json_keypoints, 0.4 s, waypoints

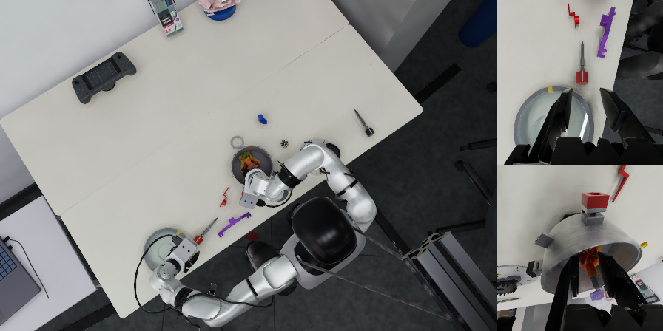R 281 29 77, 36 -5 -93, 74 63 25, 25. L 193 308 55, 17 -58 -79, -96 -29 0, 40. Camera 76 163 1440, 17 -10 -98, -56 -83 -1
{"right": {"points": [238.1, 34.5, 189.2, 264.3, 14.5, 71.7, 297.1, 42.6, 82.7]}, "left": {"points": [172.9, 378.5, 150.0, 164.7, 299.8, 54.9, 222.2, 317.0, 54.6]}}

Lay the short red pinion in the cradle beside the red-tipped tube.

{"right": {"points": [238.4, 34.0, 185.2, 269.0, 18.6, 69.0, 294.2, 40.1, 77.8]}, "left": {"points": [174.2, 378.4, 149.5, 165.1, 299.5, 54.6, 223.1, 316.3, 54.3]}}
